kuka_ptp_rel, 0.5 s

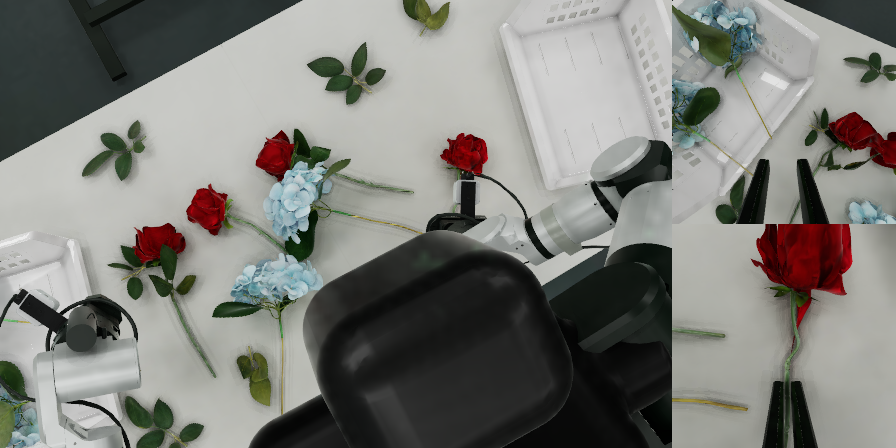R joints -43 -53 93 -105 2 70 44, 206 -263 20, 40 -22 -89, -49 -87 -1, 5. L joints -8 41 0 -117 19 80 41, 331 375 169, 40 21 -89, 48 -88 1, 27. Camera 143 25 1175, 14 -8 -99, -46 -89 0

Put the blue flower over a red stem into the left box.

R: PTP_REL {A1 -0.79, A2 -3.16, A3 -0.37, A4 -6.22, A5 -0.99, A6 3.02, A7 -0.72}
R: GRIP(0.0)
L: PTP_REL {A1 15.47, A2 -3.87, A3 -13.93, A4 -17.42, A5 -12.96, A6 -6.15, A7 7.00}
L: GRIP(34.6)
